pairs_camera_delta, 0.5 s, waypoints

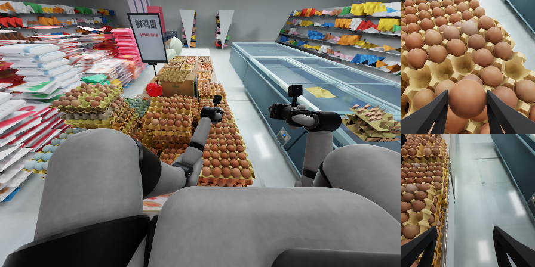R 381 -123 565, 7 -36 93, 100 7 -5, 60. L 99 -121 733, 27 -14 95, 94 24 -23, 40. Base. Camera 738, 1 -70 -72

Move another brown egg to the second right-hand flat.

R: position x=+0 y=+0 z=+0 grip=+1 | L: position x=+25 y=+4 z=+14 rotation rx=-0.1 ry=-0.1 rz=+0.7 grip=-5 | base forward=+0 left=+0 turn_left=+0.0
